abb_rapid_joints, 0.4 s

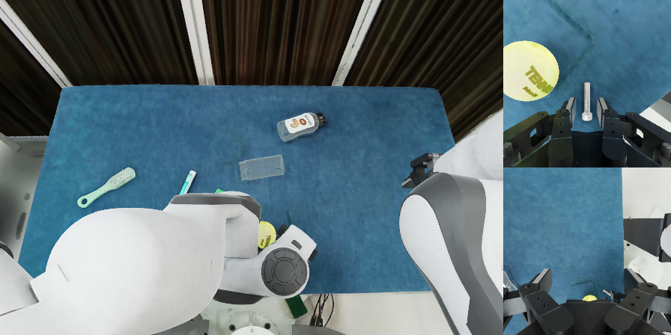R joints -1 -40 0 -153 0 113 44, 331 -253 307, -1 1 -100, -100 1 1, 85. L joints -5 10 -35 -159 51 169 -98, 244 -32 34, 10 -1 -99, -60 -80 -5, 28. Camera 173 26 880, 36 1 -93, 6 -100 1
T_ROB_R: MoveAbsJ [-1.1,-40.1,-0.3,-153.5,0.3,112.7,44.4], vmax, fine, tool0;
T_ROB_R: g_MoveTo 84.9;
T_ROB_L: MoveAbsJ [-5.2,10.0,-35.4,-159.4,51.2,168.6,-98.1], vmax, fine, tool0;
T_ROB_L: g_MoveTo 27.6;

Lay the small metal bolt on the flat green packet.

T_ROB_L: MoveAbsJ [-7.6,13.1,-33.5,-157.0,53.7,166.2,-101.1], vmax, fine, tool0;
